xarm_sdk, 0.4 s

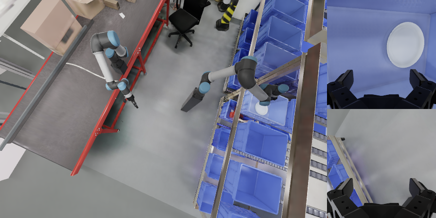R 472 -41 329, 35 49 -80, -46 -65 -60, 85. L -162 1310 302, -2 28 -96, -3 96 28, 85. Camera 607 346 1514, -18 -7 -98, -38 93 0
right.set_servo_cartesian([472.1, -41.4, 328.7, -143.1, -0.3, -35.3])
right.set_gripper_position(847)
left.set_servo_cartesian([-162.2, 1309.9, 302.4, 163.9, -0.3, -177.8])
left.set_gripper_position(848)

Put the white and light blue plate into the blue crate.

right.set_servo_cartesian([472.1, -41.6, 328.8, -143.1, -0.3, -35.2])
right.set_gripper_position(850)
left.set_servo_cartesian([-160.9, 1271.2, 364.2, 159.7, -0.1, -177.8])
left.set_gripper_position(850)
